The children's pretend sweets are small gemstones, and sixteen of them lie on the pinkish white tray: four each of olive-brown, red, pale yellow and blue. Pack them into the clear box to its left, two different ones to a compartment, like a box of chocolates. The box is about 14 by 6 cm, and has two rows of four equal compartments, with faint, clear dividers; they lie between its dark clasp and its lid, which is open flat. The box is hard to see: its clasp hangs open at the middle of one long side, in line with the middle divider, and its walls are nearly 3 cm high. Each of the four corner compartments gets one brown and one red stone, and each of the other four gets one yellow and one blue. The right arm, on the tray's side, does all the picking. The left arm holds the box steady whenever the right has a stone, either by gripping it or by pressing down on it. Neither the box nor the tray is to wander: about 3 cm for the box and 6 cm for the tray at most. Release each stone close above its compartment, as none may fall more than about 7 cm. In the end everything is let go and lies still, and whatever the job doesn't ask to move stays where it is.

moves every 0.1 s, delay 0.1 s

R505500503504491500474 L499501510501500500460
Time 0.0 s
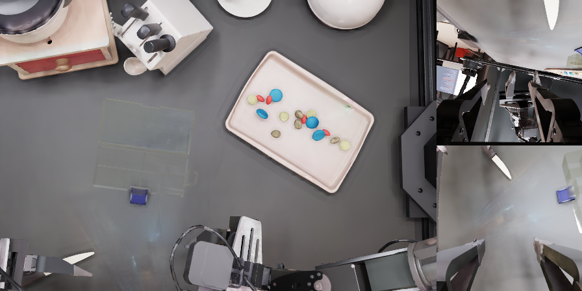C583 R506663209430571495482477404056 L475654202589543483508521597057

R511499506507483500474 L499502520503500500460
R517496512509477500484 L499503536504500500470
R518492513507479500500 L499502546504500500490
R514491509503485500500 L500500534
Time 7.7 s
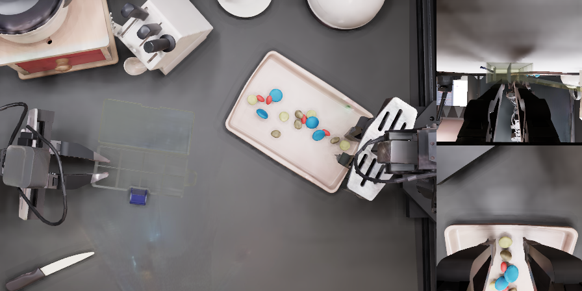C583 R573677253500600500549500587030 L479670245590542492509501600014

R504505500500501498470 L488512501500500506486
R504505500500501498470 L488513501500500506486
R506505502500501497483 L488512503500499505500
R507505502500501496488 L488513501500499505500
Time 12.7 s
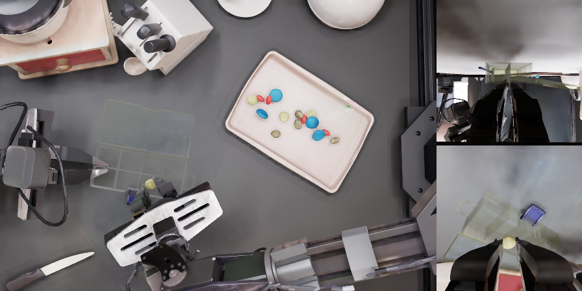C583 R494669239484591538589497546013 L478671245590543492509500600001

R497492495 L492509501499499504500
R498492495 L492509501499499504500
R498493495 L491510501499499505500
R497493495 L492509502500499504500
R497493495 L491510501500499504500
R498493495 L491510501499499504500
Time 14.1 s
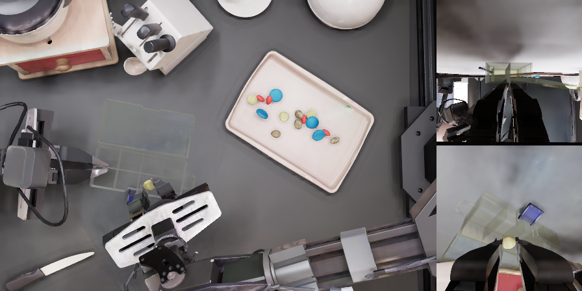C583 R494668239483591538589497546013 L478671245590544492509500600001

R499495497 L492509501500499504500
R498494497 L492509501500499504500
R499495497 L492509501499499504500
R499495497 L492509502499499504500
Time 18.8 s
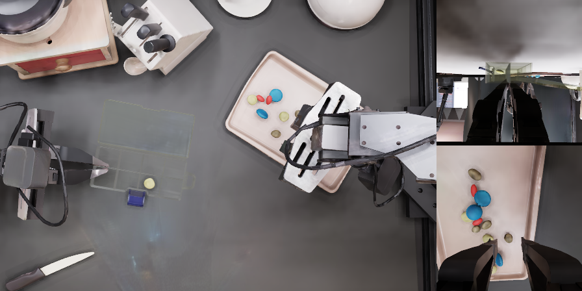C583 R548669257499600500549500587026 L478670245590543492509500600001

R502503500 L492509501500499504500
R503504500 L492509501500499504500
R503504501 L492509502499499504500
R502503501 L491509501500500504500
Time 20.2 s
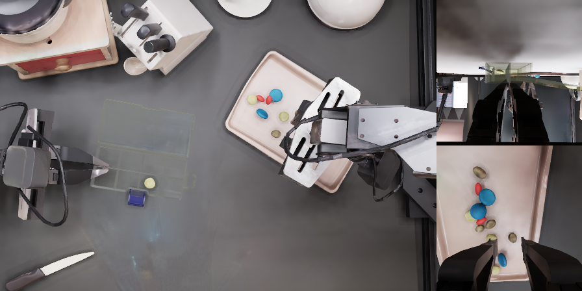C583 R549670259500600500549500587026 L479670245590543492509500600001

R500516521 L491510502500500505500
R500520515 L491510501500500504500
R500520506 L491510501499499504500
R502518502 L492509501499499504500
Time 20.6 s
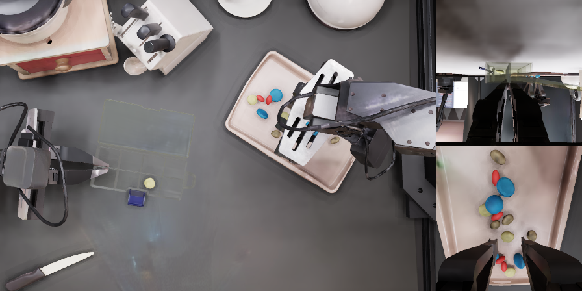C583 R548675266500600500550500587026 L479670245590543492509500600001

R502513500 L491509501500500504500
R502510500 L491509502500499504500
R502509500 L491509501499499505500
R502508500 L491510501499499505500
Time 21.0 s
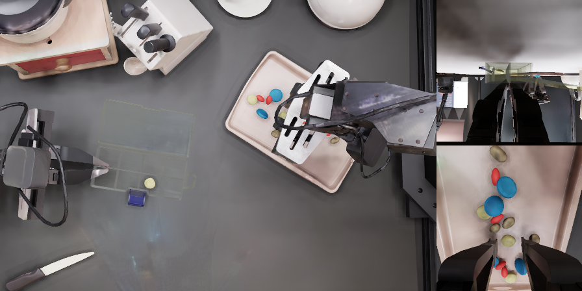C583 R548677266500600500549500587026 L479670245590543492509500600001

R502508500 L491509501499499504500
R501508500 L491510502500499504500
R501508500 L491510501500499504500
R502508500 L491509501499499504500
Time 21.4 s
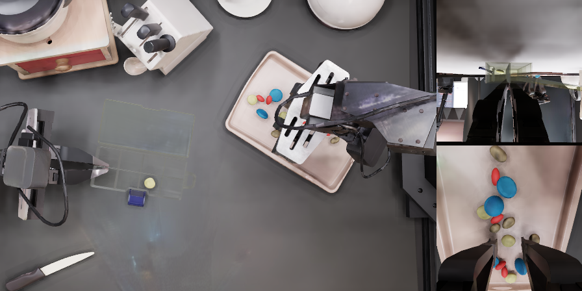C583 R548677266500600500549500587026 L479670245590543492509500600001

R502508500 L491509501499500504500
R502508500 L491509501499500504500
R502508500 L491510501500500505500
R502507500 L491510501499499505500
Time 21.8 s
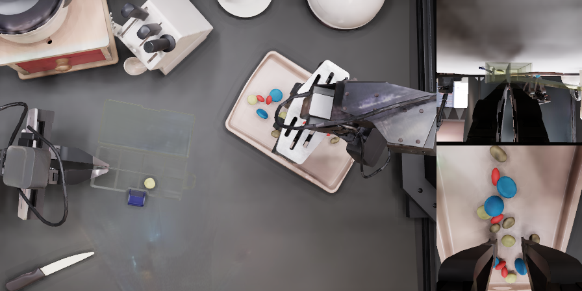C583 R548677266500600500549500587026 L479670245590543492509500600001

R501507500 L491509501499499504500
R501507500 L491510501499499504500
R502508500 L491510502499499504500
R502508500 L491509501500499504500
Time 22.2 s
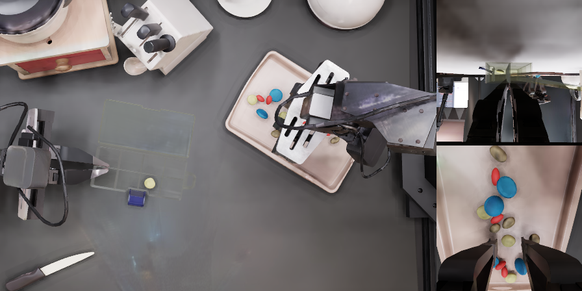C583 R548677266500600500549500587026 L479670245590543492509500600001

R502508500 L490510501500499505500
R502508500500500498474 L491510501499499505500
R502508500500500498474 L491509501499499504500
R504508503501500497486 L491510501499499505500
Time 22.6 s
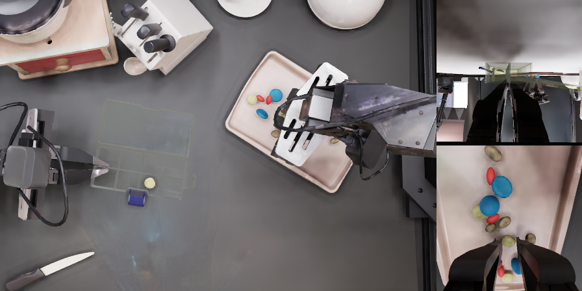C583 R547677265499600499549501587014 L479670245590543492509500600001

R505509504500501497488 L491510501500499504500
R505508504501501497488 L491509502500499504500
R505508504501501497488 L492509501499499504500
R505500503 L491510501499500505500
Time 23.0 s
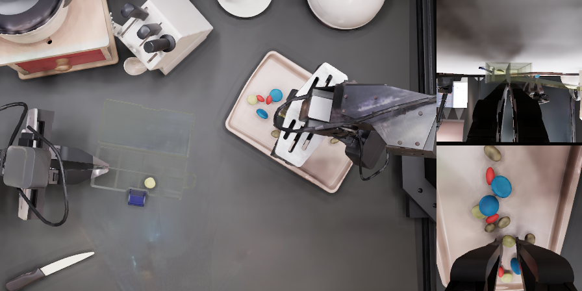C583 R547677265499600499549501587014 L479670245590543492509500600001

R505492504 L491509502499499504500
R500480501 L491510501500500504500
R491468498501502500490 L491510501500499504500
R471465490503506504490 L491510501499499505500
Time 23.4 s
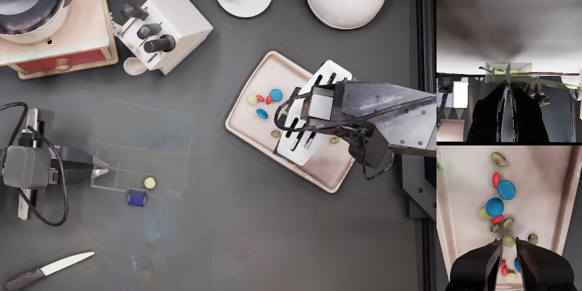C583 R549674265503600500550499587014 L479670245590543492509500600001

R456467482505509506490 L491509501499499504500
R443477476507510508490 L491509501500499504500
R440489474509511508490 L491509502500499504500
R438494474510513509490 L491509501499499504500
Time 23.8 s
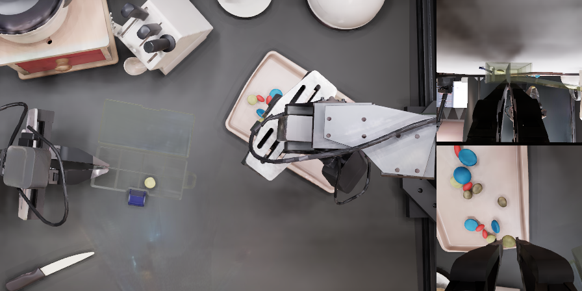C583 R534665261496600507562497579014 L479670245590543492509500600001

R437495473510514510490 L491510501499500505500
R437495473510514510490 L491510501499499505500
R436495474510514510490 L490510501500500505500
R444499476510513510490 L491510501500500504500
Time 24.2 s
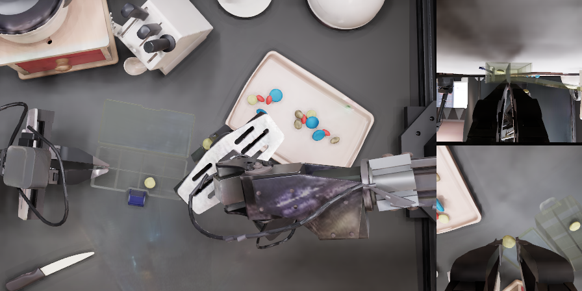C583 R513664253489597520577496564014 L479670245590543492509500600001

R452502479510513510490 L491510502500499504500
R466505485509512509490 L491509501499499504500
R474505489508511508490 L492509501499500504500
R482504491505506506490 L491509501499500504500
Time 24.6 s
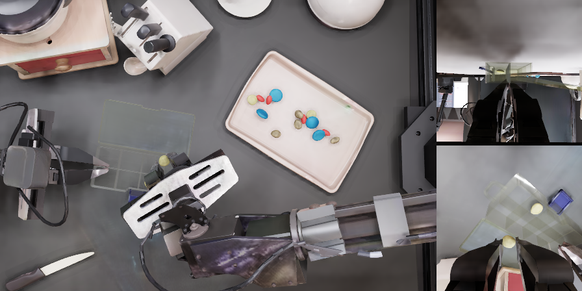C583 R498667247484593534587497549014 L479670245590543492509500600001

R486501493503502504490 L491510501500499505500
R490498494501500503490 L491510501500499505500
R493495495 L491510502499499504500
R495493495 L491510501499499504500
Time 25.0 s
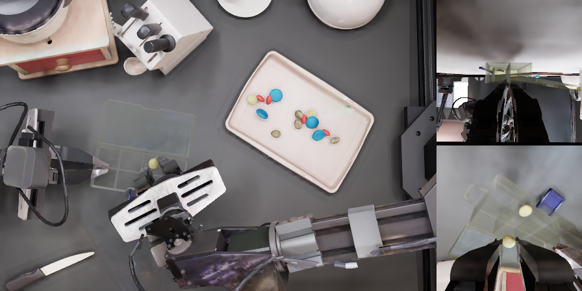C583 R495670247484591538589497545014 L479670245590543492509500600001

R496494495 L491509501499499504500
R496493495 L491510501500499505500
R496494495 L491510502500499505500
R496494495 L490510502500499505500
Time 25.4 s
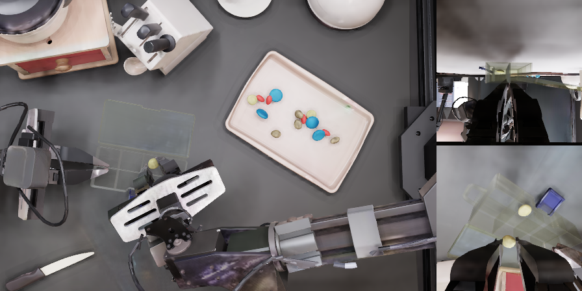C583 R495670247484591538589497545014 L479670245590543492509500600001

R496494495 L490511502500499505500
R496495495 L491510502500499504500
R496494495 L491510501499500504500
R496494495 L491510502499499504500
R496494495 L491509501500500504500
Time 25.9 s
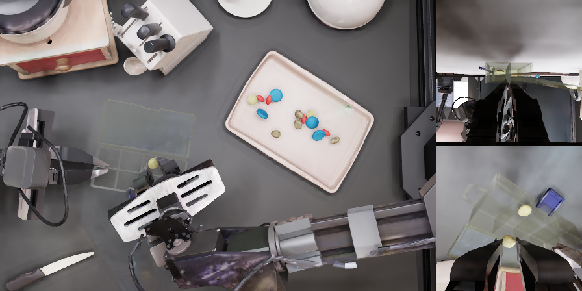C583 R495670247484591538589497545014 L479670245590543492509500600001

R496493495 L491509501500499504500
R496493495500499502514 L491509501500499504500
R497495495500499502513 L491510501499499505500
R497495497500499501511 L491509502500499504500
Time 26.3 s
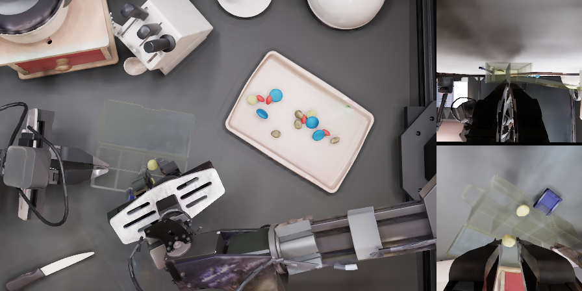C583 R495669246483591538589498546020 L479670245590543492509500600001

R498496499 L490510501499499505500
R498496499 L491510501499500505500
R498496499 L490510502500499504500
R498497499 L491509501500499504500
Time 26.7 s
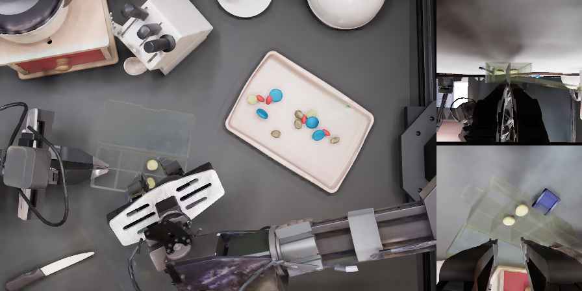C583 R495669246483591538589498546025 L479670245590543492509500600001

R507492500499499501500 L491510501499499504500
R517488501499498500500 L491510502499499504500
R532482504496493498500 L491509502500499504500
R543479504494489495500 L491509501500500504500
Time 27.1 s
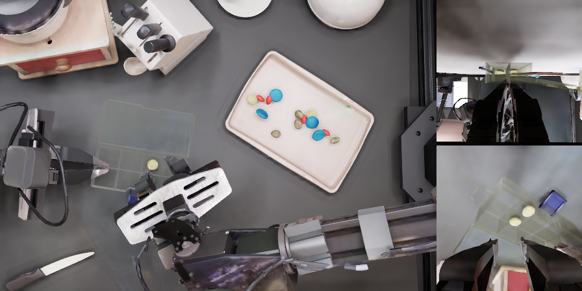C583 R499668246483591537588497547025 L479670245590543492509500600001

R553483506491486494500 L490510501500500505500
R561491510490485493500 L490510501500500505500
R565497511489485492500 L491509501499499504500
R567500512489485491500 L491509501499500504500
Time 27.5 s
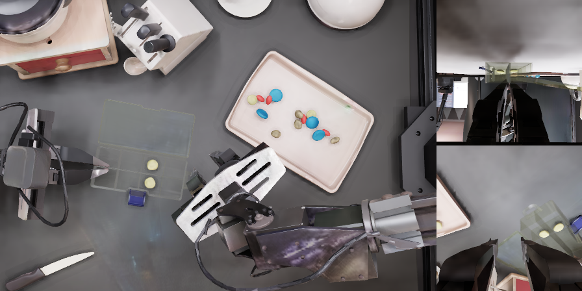C583 R517663247485596524577496564025 L479670245590543492509500600001

R561505510490485490500 L491509501499499504500
R556509508490485490500 L491509501500499504500
R542511506490486491500 L491510501500499505500
R532511504490487491500 L491510502499499505500
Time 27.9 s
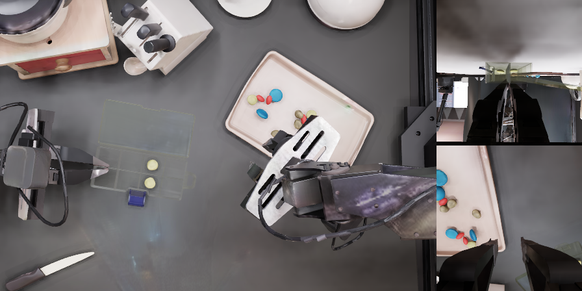C583 R537664249493599510561496579025 L479670245590543492509500600001

R523509504492490492500 L491510502499499504500
R519508503494493493500 L491510502500499504500
R512506502497497496500 L491509501500500504500
R508504502 L491509501500500504500
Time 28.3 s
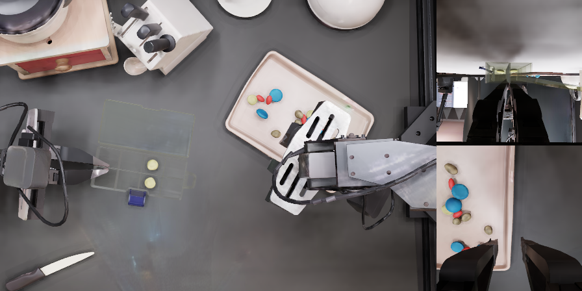C583 R543666250499600501550499587025 L479670245590543492509500600001

R505503501 L491510501499500505500
R504503502 L491510501499499505500
R504503502 L491509501500499504500
R504503501 L491510501500499504500
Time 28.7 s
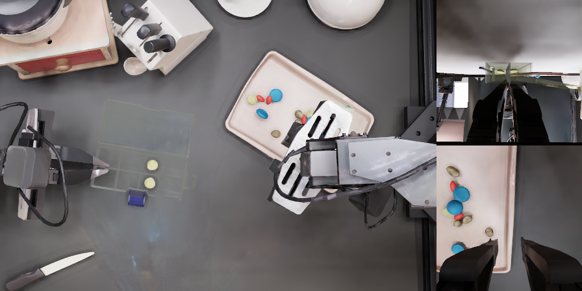C583 R544666250499600501549500587025 L479670245590543492509500600001

R504503501 L491509502500499504500
R504503501 L491509501500500504500
R504503502 L491510502500499505500
R503503502 L490510502499499505500
R504504502 L491510501499499504500
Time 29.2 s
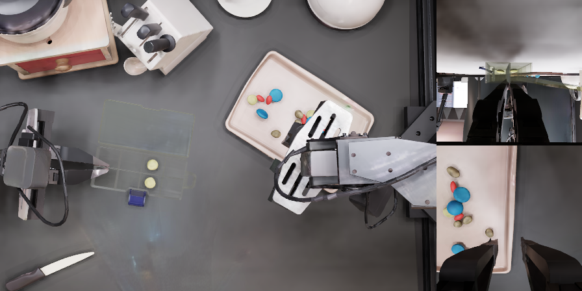C583 R544666250500600501549500587025 L479670245590543492509500600001

R503502501 L491510502500499504500
R503503502 L491510501500500504500
R503502502 L492509502500499504500
R504503502 L491509501500500504500
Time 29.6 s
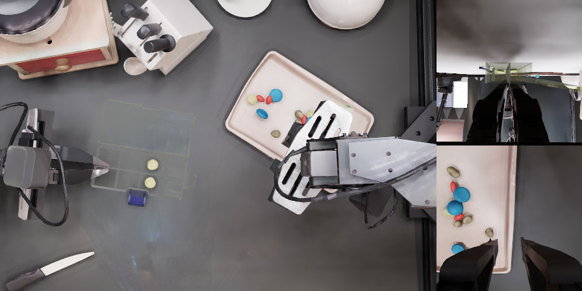C583 R544666250500600501549500587025 L479670245590543492509500600001

R504507507 L491509501499499505500
R504510512 L491509502499499504500
R506517519 L491510501500500504500
R507522524499501497500 L491509500500500504500
R506526521499501497500 L491510501499500505500
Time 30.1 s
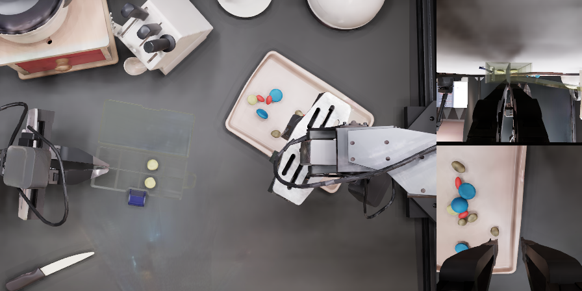C583 R544668254499600501549500587025 L479670245590543492509500600001

R506529516499502497500 L491510501499499505500
R505526508499501497500 L490510501500499505500
R507523504499501497500 L491510501500499504500
R506517501 L491510502499499504500
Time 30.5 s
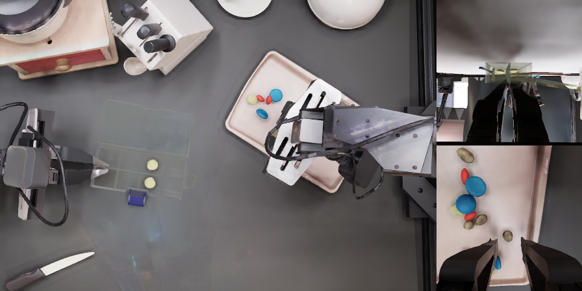C583 R544676259500600500549500587025 L479670245590543492509500600001

R506514501 L491510502500499504500
R506510501 L491509501499500504500
R506510501 L491510501500500505500
R506509501 L491510501500499505500
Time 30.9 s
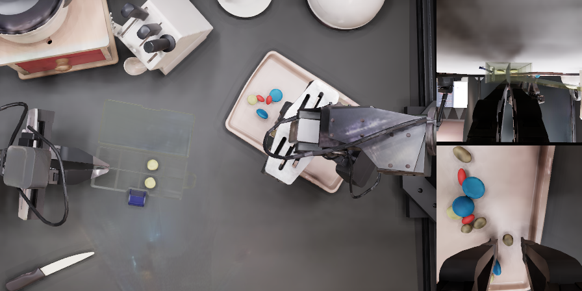C583 R544677259500600500549500587025 L479670245590543492509500600001

R505509501 L491510501499499505500
R505509501 L491510501500499504500
R506509501 L491510502500499504500
R505508501 L490510502499499504500
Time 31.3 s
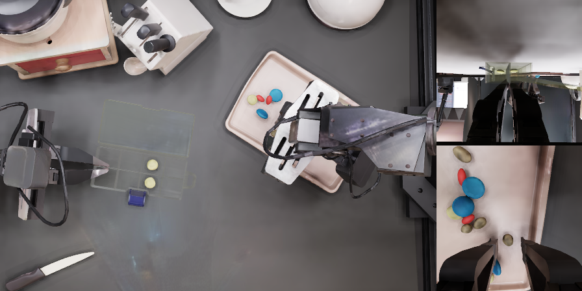C583 R544677259500600500549500587025 L479670245590543492509500600001

R505509501 L491509501500500504500
R506509501 L490510501500500505500
R505509501 L490510501499499505500
R506509501 L490510501499500505500
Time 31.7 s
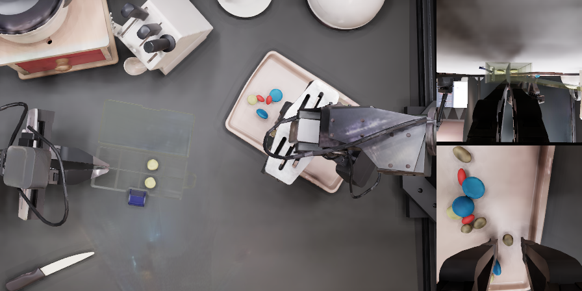C583 R544677259500600500549500587025 L479670245590543492509500600001

R506509501 L491509501499499504500
R506509501 L491510501500499504500
R506509501500501498475 L491510501500499504500
R505509501500501498475 L491509501499499504500
